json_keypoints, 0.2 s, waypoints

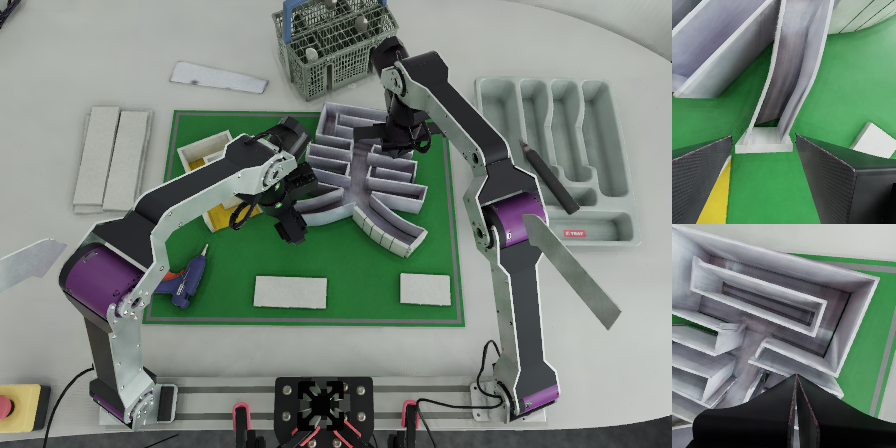R 439 -132 71, 2 1 -100, 9 -100 -1, 0. L 327 77 50, 6 -10 -99, -86 -51 0, 57. Camera 0 -6 861, 35 -2 -94, -1 -100 1
{"right": {"points": [436.5, -133.2, 190.9, 438.5, -121.6, 71.0, 440.2, -141.6, 70.8]}, "left": {"points": [320.0, 88.7, 169.4, 293.4, 56.9, 50.4, 359.9, 96.1, 50.1]}}

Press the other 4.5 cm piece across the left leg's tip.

{"right": {"points": [436.0, -132.3, 181.7, 434.9, -122.1, 61.7, 436.7, -142.0, 61.7]}, "left": {"points": [320.0, 88.7, 179.3, 292.7, 56.8, 60.2, 360.0, 96.5, 59.8]}}
